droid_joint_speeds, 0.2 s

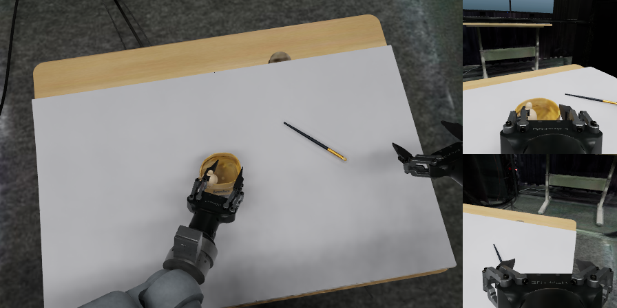R joints -97 59 40 105 22 -23 -19, 420 -339 149, 78 22 -59, 26 -96 -2, 102. L joints 54 -53 48 -88 -43 -17 -32, 434 9 78, 81 -45 -36, -47 -88 5, 49. Camera 97 63 1137, 32 -6 -94, -17 -99 0

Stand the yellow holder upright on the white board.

[0.00, 0.00, 0.00, 0.00, 0.00, 0.00, 0.00, 0.00, 0.00, 0.00, 0.00, 0.00, 0.00, 0.00, 0.00, 0.56]
